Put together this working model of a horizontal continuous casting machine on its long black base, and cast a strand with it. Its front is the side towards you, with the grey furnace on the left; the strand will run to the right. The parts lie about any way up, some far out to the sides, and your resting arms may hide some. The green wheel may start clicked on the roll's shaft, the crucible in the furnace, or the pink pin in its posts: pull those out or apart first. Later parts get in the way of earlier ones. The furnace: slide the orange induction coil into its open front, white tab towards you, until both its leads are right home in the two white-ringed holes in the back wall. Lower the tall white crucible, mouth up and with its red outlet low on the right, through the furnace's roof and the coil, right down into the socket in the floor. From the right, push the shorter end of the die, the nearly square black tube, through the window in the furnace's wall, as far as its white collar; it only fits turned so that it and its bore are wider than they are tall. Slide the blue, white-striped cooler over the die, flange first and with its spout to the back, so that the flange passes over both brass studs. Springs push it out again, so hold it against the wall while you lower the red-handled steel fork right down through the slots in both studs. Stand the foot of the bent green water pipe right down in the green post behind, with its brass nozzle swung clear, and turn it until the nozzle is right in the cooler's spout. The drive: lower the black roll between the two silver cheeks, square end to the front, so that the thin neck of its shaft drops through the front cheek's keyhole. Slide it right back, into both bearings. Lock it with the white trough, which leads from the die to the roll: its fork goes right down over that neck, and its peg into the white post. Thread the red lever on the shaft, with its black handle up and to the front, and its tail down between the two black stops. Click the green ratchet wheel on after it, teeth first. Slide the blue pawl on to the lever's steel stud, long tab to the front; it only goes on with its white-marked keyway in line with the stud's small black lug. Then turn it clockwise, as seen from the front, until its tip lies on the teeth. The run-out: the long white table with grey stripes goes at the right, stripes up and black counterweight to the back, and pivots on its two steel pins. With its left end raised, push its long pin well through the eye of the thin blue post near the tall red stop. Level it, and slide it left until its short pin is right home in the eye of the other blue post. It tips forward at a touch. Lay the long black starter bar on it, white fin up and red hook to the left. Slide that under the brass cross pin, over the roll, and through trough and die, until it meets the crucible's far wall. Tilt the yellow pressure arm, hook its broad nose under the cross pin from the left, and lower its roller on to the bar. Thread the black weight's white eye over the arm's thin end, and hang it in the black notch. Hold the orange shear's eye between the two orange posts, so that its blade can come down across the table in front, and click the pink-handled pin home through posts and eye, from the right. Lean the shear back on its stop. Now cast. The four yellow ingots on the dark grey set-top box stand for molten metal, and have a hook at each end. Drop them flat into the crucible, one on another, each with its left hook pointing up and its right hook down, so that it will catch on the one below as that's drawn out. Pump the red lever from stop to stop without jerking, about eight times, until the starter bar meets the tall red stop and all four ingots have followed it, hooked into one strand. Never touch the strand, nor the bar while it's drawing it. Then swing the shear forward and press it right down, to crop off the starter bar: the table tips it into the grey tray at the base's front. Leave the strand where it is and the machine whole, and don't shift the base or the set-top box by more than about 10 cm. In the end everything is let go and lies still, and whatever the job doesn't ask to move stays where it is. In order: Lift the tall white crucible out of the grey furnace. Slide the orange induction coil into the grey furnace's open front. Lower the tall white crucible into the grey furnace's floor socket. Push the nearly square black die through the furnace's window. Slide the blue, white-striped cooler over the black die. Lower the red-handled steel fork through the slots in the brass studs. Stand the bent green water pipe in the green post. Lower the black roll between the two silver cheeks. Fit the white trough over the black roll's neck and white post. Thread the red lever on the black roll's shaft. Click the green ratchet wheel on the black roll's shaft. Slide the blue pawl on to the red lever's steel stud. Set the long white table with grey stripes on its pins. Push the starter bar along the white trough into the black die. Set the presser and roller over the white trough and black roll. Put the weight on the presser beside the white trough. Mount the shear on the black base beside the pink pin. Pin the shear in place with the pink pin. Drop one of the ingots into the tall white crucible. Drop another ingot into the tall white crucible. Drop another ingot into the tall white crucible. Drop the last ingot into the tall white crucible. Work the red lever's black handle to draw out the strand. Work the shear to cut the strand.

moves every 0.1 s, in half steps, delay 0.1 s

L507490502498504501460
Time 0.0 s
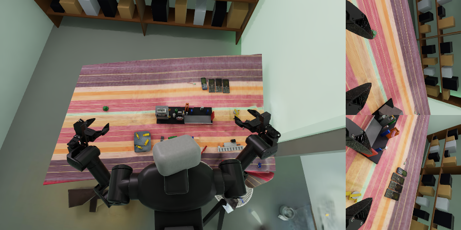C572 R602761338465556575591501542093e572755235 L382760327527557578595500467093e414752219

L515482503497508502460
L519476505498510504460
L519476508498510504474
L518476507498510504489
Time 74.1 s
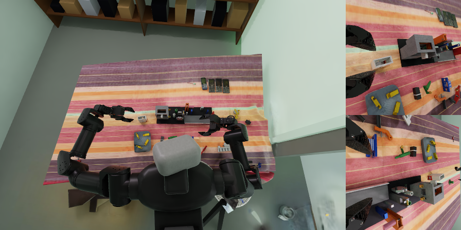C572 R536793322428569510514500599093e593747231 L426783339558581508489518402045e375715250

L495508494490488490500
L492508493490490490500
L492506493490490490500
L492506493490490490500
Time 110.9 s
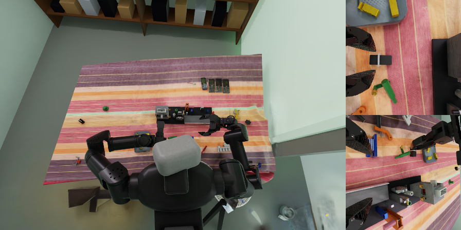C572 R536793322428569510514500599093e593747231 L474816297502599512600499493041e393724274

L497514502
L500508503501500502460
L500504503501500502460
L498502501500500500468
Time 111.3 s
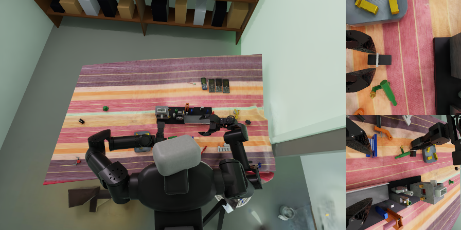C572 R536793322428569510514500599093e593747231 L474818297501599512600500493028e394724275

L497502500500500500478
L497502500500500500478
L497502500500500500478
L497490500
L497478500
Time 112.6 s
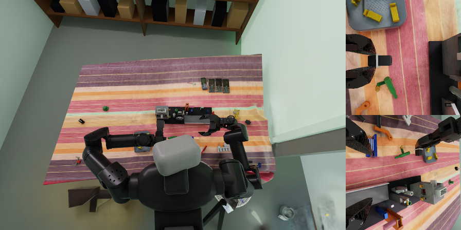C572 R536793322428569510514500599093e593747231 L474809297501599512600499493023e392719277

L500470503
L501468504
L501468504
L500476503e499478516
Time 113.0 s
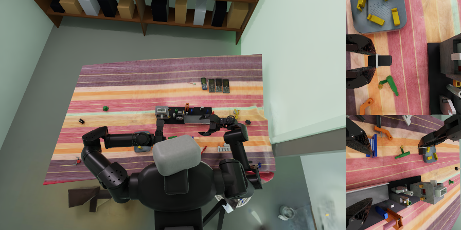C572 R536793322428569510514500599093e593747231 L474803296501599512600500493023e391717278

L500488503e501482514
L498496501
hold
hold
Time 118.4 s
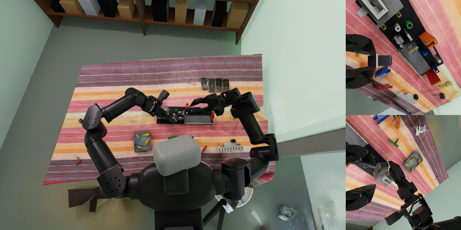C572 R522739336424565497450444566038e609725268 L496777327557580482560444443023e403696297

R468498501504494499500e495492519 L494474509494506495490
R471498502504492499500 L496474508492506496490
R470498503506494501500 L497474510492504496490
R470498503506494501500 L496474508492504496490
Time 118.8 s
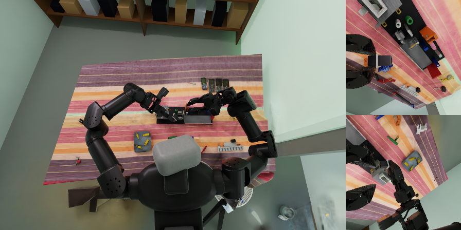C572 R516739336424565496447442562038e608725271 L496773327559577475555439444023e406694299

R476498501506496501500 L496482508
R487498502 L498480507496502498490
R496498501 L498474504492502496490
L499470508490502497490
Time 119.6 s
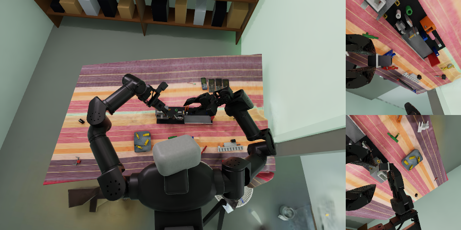C572 R513739337424565496446440560038e607725273 L496762328562569463549429449023e412688302

L498482504493500498490
L501482504494500499490e512476506
L500484503494500499490e512472506
L498488504496500501490
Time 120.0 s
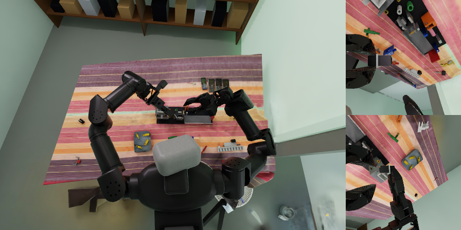C572 R512739337424565496446440559038e607725273 L496757328564566460547425453023e414685303

L498490504496498498490
L500488503496500498490
L498490501e510480503
L500490503497498500490e510476503
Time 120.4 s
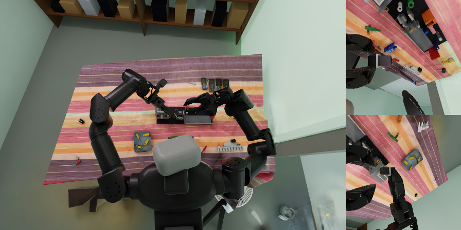C572 R512739337424565496446440559038e607725273 L496755328565563458546423456023e416682304

L497494502
L497494502496500501490
L501490502
L500494503497500500490
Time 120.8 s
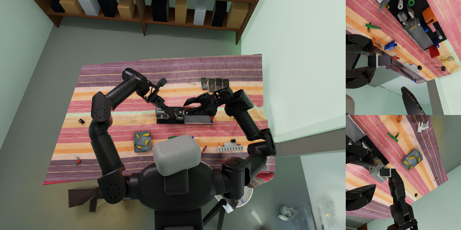C572 R512739337424565496446440559038e607725273 L497753328565562456546422458023e417679305

Re505492504 L498492501
Re505492504 L498494501497500500490e508480501
L500492503e511476502
L497494502498500501490
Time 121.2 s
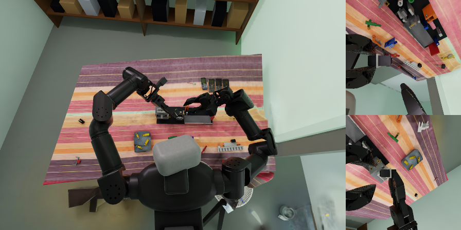C572 R512739337424565496446440559038e608724273 L497751328566560455545420459023e418678305

L498492504497498500490
L500494503
hold
hold
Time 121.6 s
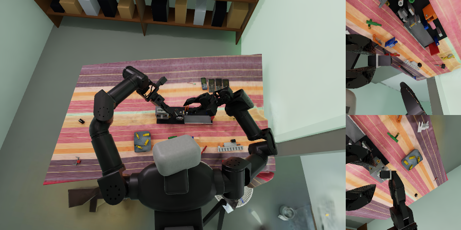C572 R512739337424565496446440559038e608724273 L497750329566560454545420460023e420676305

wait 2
R492508499
R483516498
R478520497
R479520496
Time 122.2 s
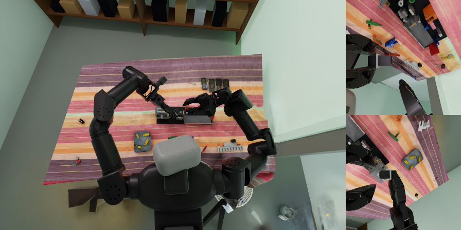C572 R510740337424565497446440559038e607725273 L497750329566560454545420460023e420676305

R481518495
R484518495
R488512494
R489510496
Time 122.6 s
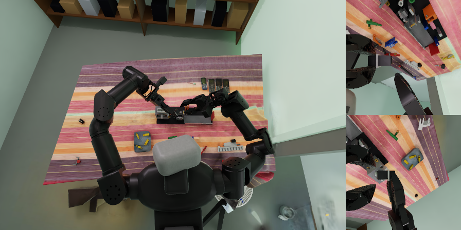C572 R507744336424565496446440559038e605726274 L497750329566560454545420460023e420676305

R488512497
R488512497
R489512498
R490510497
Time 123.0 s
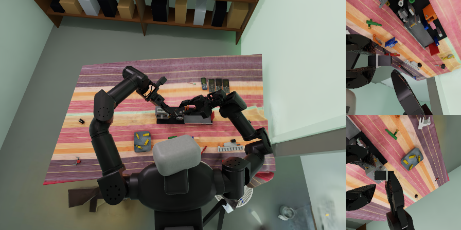C572 R505745336424565496446440559038e604727274 L497750329566560454545420460023e420676305

R490510497
R492508499
R493508498
R494508499
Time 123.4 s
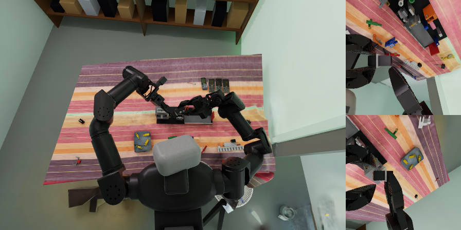C572 R504747336424565496446440559038e603728274 L497750329566560454545420460023e420676305

R492508499
R492508499
R492508499
R492508499
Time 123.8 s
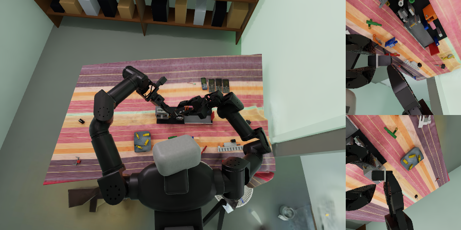C572 R502748336424565496446440559038e602729274 L497750329566560454545420460023e420676305

R492508499
R493508498
R493508498
R496506498500500500463
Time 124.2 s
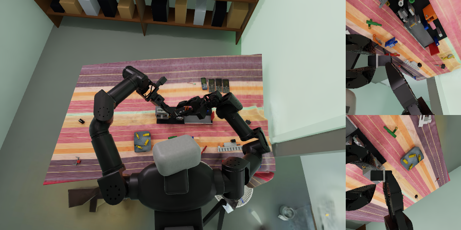C572 R501749336424565496446440559038e602729274 L497750329566560454545420460023e420676305

R497504500500500500463
R499504498500500500472
R499502498500500500477
R499502498500500500477
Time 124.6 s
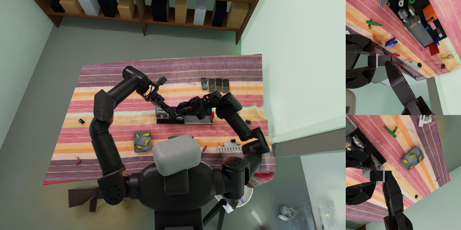C572 R500749336424565496446440559025e602730274 L497750329566560454545420460023e420676305

R499502498500500500477
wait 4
L502498499499500498514
L502498499499500498511
L502498499500500500509
hold
hold
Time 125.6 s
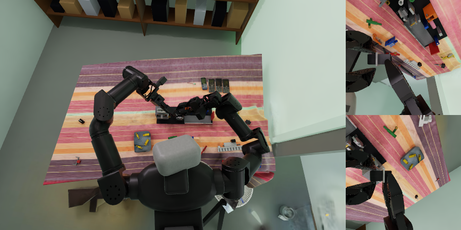C572 R500750336424565497446440559025e601730274 L497749329566559454545420461032e420676305

hold
hold
L491494504
L483488511
L478484517
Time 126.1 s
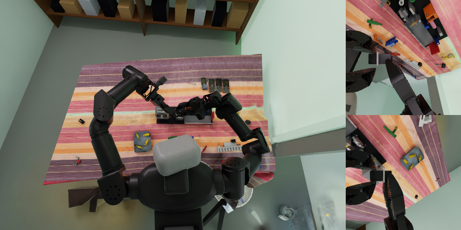C572 R500750336424565496446440559025e601730274 L496749329566559454545420461032e420675305

L476484518
L482490513
L482490513e507478500
L479488516e509476498
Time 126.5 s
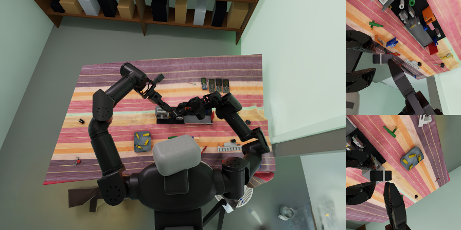C572 R500750335424565496446440559025e601730274 L493745331566559454544419461032e420673305

L475488519
L476488518
L478486517
L477486515
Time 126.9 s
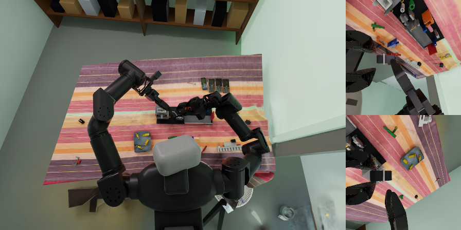C572 R500750335424565496446440559025e601730274 L489742334566559454544420461032e421670305

L477486515
L482490513
L490496507e508488501
L495502504e507490500
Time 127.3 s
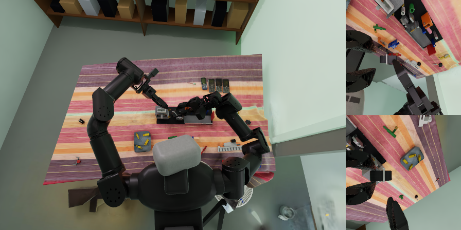C572 R500750336424565496446440559025e601730274 L486739336566559454544420461032e421668304

L494504502
hold
hold
hold
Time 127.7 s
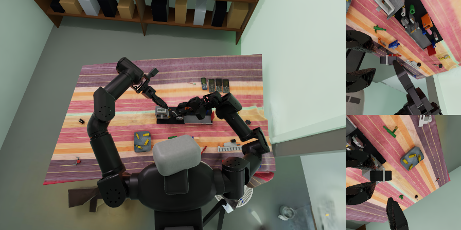C572 R500750336424565496446440559025e602730274 L485739337566560454545420460032e421667304

R512500503498504497490 L490506497506498501500
R523500507495508496490 L485512494508498501500
R530498510495508496490 L480512493511498502500
R529500508493508498490 L483512491513498500500
R529500508493510498490 L480510490513498500500
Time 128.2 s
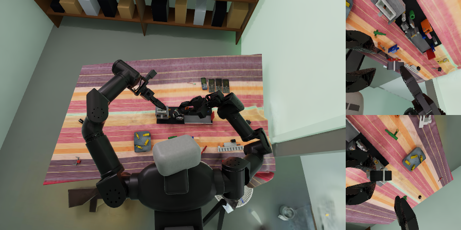C572 R505750337425567498447443564025e603728273 L482742336565564459547424456032e415666302

R528502507495508496490 L483510491511498502500
R517502512494508495490 L483510491511498502500
R509502518492510496490 L480512490513498500500
R504498522493510498490 L477514490516498501500
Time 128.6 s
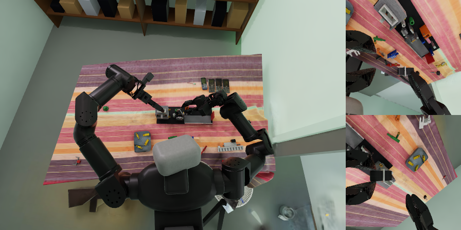C572 R509750339427569499450448570025e605727273 L479745334565568466549428450032e405666297

R504500522492510496490 L478514487514498502500
R503500523492510496490 L479512489514498502500
R501500514496506498490 L487506492508498501500
R496510508496506498490 L487506492508498501500
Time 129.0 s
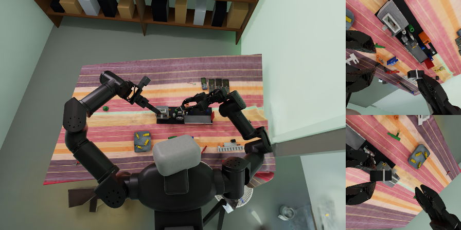C572 R510750344429571501454453576025e604727275 L474748332564572474551435444032e396666292

R494520505492510496490 L484512492513498500500
R488522504492510496490 L479516489516498501500
R487520502492510496490 L476516488514498502500
R487522502492510496490 L477516490514498502500
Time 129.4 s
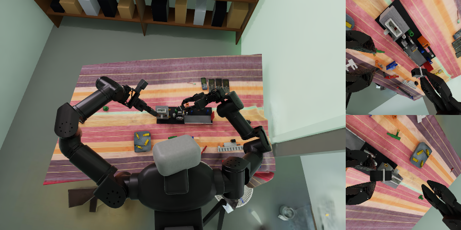C572 R509754345431573501458459581025e602728276 L471751330564575482552440439032e390667286

R491512502496506498490e487512500 L485510494508498501500
R491512502496506498490e487514500 L486512491508498501500
R491520502493510498490 L482516493514498502500
R489528498492510496490 L479520489515498503500
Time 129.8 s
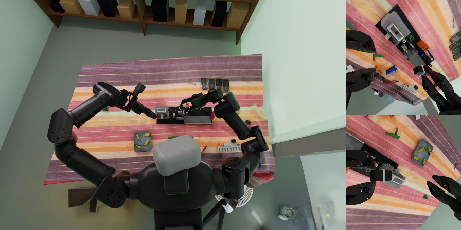C572 R508757346433575503463464585025e600730276 L468753329563577489554446435032e384669281

R486528498492510496490 L479520486515498503500
R487526500492510496490 L480518487514498502500
R487526500492510496490 L482520489514498502500
R488526501492510496490 L483524491515496503500
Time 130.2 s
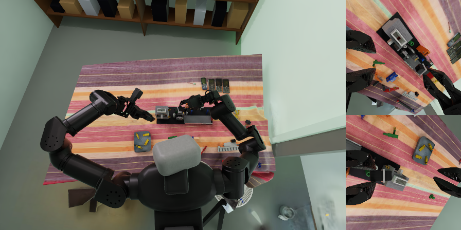C572 R506763346436577503468470590025e597731277 L464757327562579499556455431032e378671273

R488526501493510498490 L485526487514496502500
R487526502492510496490 L485526487512498503500
R488526501492510496490 L486524488512498503500
R487524500492510496490 L492524489514498502500
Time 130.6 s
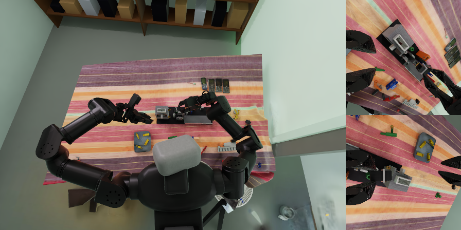C572 R504769346439579503475477594025e594733278 L460761326560580508558464427032e373675266

R491526502492510496490 L493530488514498502500
R488528501492510496490 L493532488512498503500
R490528503492510496490 L493532488512496503500
R488526501492510496490 L495528486513496500500
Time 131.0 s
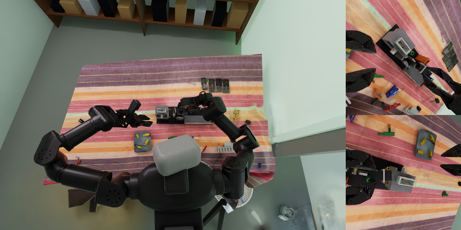C572 R502774347442581503481483597025e591735279 L459767325558579518560473425032e370679259

R490526503492510496490 L496528485513498500500
R488526504492510496490 L496530488512498503500
R490528503492512496490 L496530488512498503500
R490528503492512496490 L495530486514498502500
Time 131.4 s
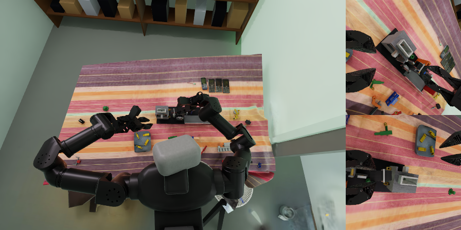C572 R500780347444583502488490599025e587736280 L458772324556578527562482424032e368683254

R488526501492510496490 L495528486512496503500
R490526503495508496490 L499526488511496502500
R490526503495508496490 L503522490511498502500
R491530502495508496490 L503524490511498502500
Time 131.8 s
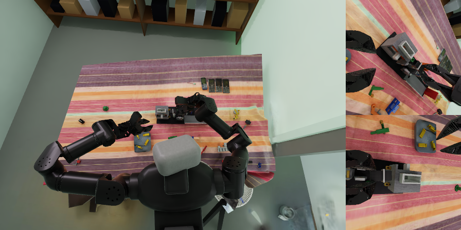C572 R498785347447585502495495600025e583737281 L457776323554575537564491424032e367686249

R491530502495508496490 L504524492511498502500
R494530502493508498490 L503526490511498502500
R494524502493506498490 L503520490510498503500
R496524501e482512493 L506522491510498503500
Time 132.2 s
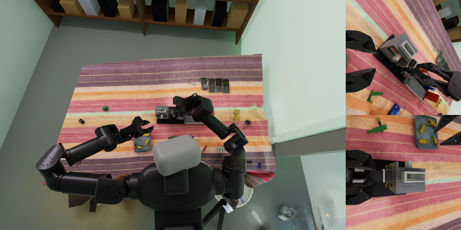C572 R497791348449586501501500600025e579739282 L458780322553572544565499424032e367688248

R496526501e484514489 L511522494512498503500
R496532495 L514526492512498503500
R497532500 L514526492514498502500
R497526500500502500490 L511524492511498502500e504520509
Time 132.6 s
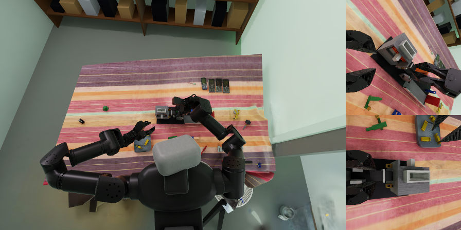C572 R496796348450586500501500600025e577740281 L460783323550568553567508426032e368690250

R499516498 L512528493510498503500e507524515
R499506498 L518522501515498503500
R500502500 L522524499515498503500
L519528495515498503500
